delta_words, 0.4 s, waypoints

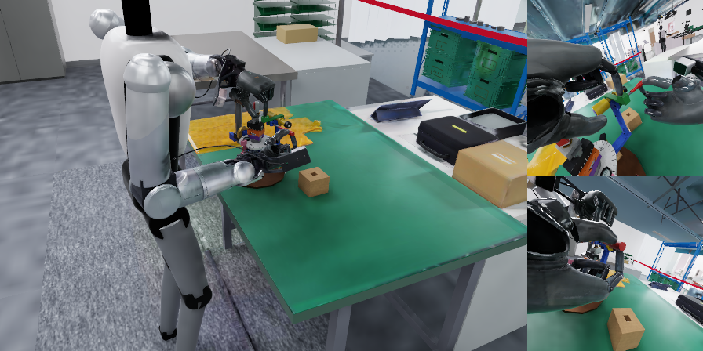R 77 526 1141, 25 -67 70, 61 67 43, 10, tips 60 135 56, 40 126 139, 26 100 68, 2 107 72, -20 113 68. L -12 499 1222, 31 91 -27, -57 41 72, 42, tips 54 -121 97, 5 -137 150, -8 -97 68, -29 -99 69, -49 -97 67. Camera 768, 0 51 86, 100 0 0

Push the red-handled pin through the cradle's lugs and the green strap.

R left 2 away 4 tipaway 0 close 10t501500501i500500500m500500500r500500500 L tipaway 0 open 4t500500500i500501500l500500500
